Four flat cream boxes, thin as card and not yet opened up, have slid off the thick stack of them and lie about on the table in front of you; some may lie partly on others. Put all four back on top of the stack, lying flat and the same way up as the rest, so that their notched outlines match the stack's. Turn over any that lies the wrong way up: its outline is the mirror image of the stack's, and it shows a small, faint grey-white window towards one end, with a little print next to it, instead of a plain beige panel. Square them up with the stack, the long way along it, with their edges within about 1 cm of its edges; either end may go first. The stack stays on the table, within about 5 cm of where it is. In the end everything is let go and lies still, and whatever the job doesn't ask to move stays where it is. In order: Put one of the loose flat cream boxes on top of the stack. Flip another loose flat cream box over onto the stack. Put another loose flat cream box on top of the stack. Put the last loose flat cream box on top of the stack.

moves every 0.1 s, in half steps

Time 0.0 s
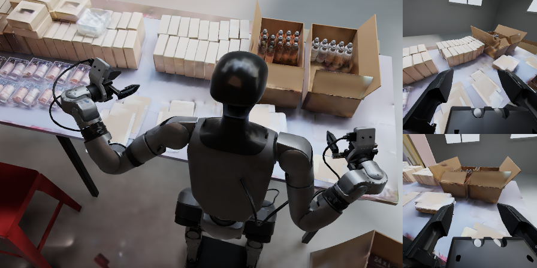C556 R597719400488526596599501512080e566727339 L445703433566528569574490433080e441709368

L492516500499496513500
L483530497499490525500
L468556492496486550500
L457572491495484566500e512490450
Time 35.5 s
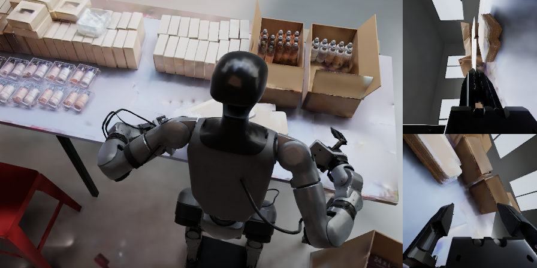C556 R587733402488532594552422534079e569707322 L491734420594502534498600499002e441710369

L572512540489548504498
L565508540489540508498
L563508540490538510498
L559504539492532512498
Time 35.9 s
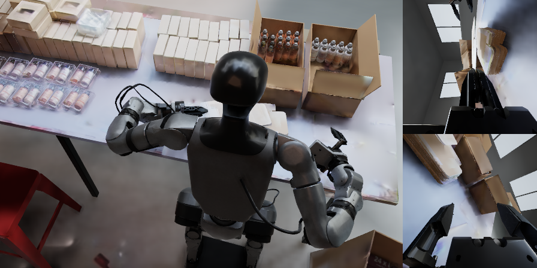C556 R587733402488532594552422534079e569707322 L503735428599507508493600498002e443714389

L558500543495530513498
L550498536495526513498
L547496531494524511498
L535496521494516509498
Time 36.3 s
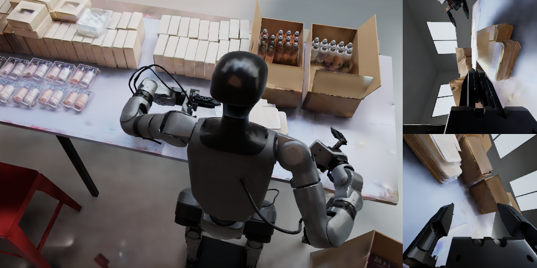C556 R587733402488532594552422534079e569707322 L513734433598515491485599498002e450715404

L526494519495512507498
L515492513498506502498e512484526
L508490511e504484518
L502490510
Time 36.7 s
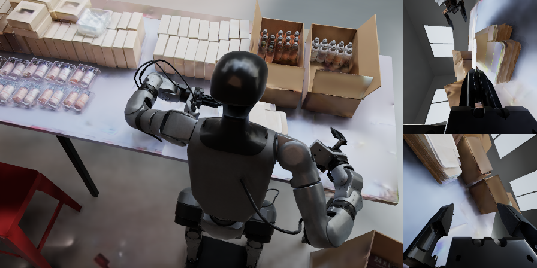C556 R587733402488532594552422534079e569707322 L515736434597519486481598495002e452713409

L504484511
L505482513505498497498
L503482514505498497498
L502486510
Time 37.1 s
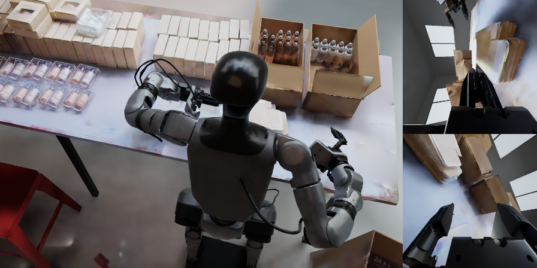C556 R587733402488532594552422534079e569707322 L515734435597517486482598497002e452713409

L501492506
L501496504
L500496502
hold
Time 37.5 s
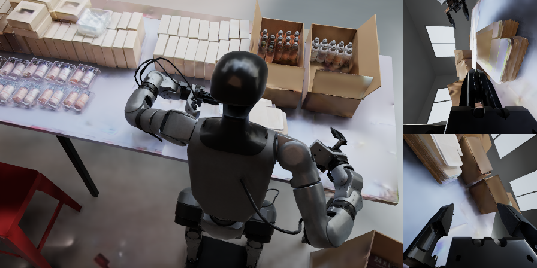C556 R587733402488532594552422534079e569707322 L516734435598517486482598497002e452713410

hold
hold
hold
L512510500
L525520501500498500498
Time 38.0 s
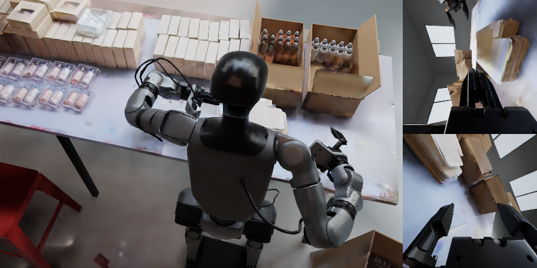C556 R587733402488532594552422534080e569707322 L517734435598517487483598497002e453713410

L528526498
L522528497
L511522496501500514514
L505516495499500527508
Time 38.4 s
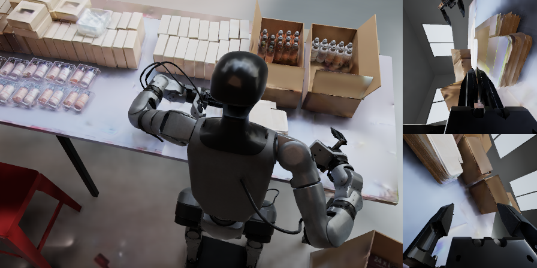C556 R587733402488532594552422534080e569707322 L520738436597522488478597498008e454715410

L503512495500500539513
L505512495499502543507
L505516495497502546510
L503520493497502546506
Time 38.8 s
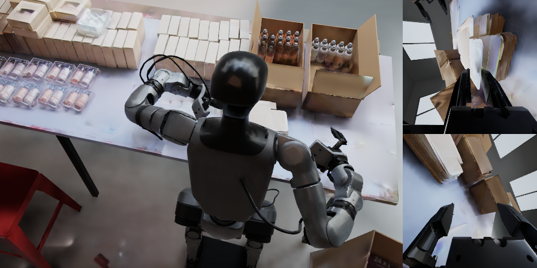C556 R587733402488532594552422534080e569707322 L520740436587547488453588499020e452710411

L490516492496502529500
L478510492497500513500
L460502496
L451496498
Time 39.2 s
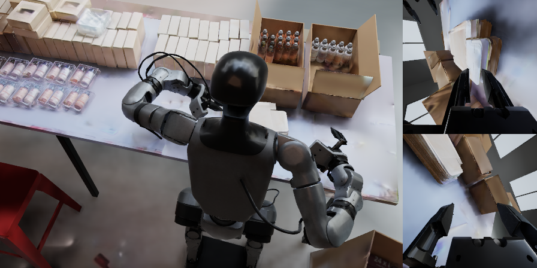C556 R587733402488532594552422534080e569707322 L515742435583555488445583497022e451707411

L465494501
L484498499
hold
hold
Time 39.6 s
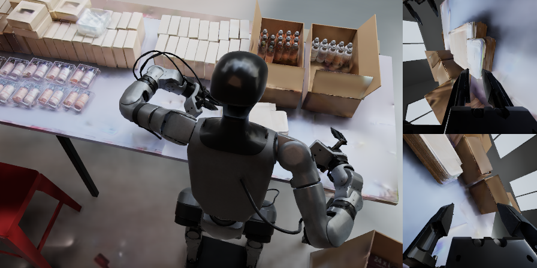C556 R587733402488532594552422534080e569707322 L512741435583554487445583498022e449706410

hold
L480496502499494496500
L464490503498488492500
L461486510496474478518
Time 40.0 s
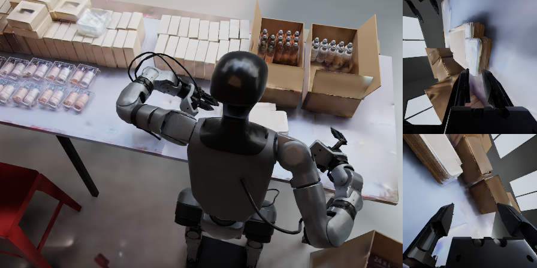C556 R587733402488532594552422534080e569707322 L508741435585552491448585493026e447705408

L473484516493466465518
L480484523494462460527
L483480526497462464518
L471480527495458466533
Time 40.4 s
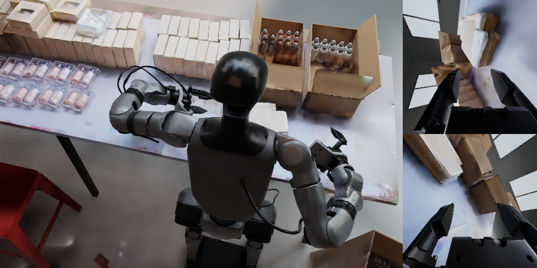C556 R587733402488532594552422534080e569707322 L504739437594535506467592479055e444706401

L465474526493456467524
L453464522492458471513
L446456517491460477500
L453458512491470488500
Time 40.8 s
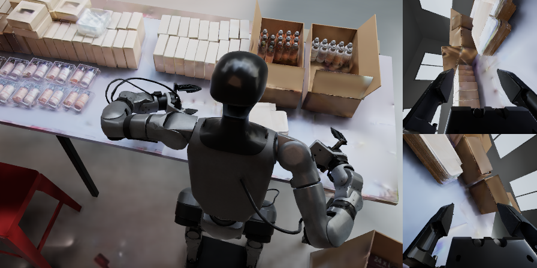C556 R587733402488532594552422534080e569707322 L494736440593522531490593465078e440702393

L469462510494480493500e487468478
L488472509499490496500e496488489
L497484507
L502494502
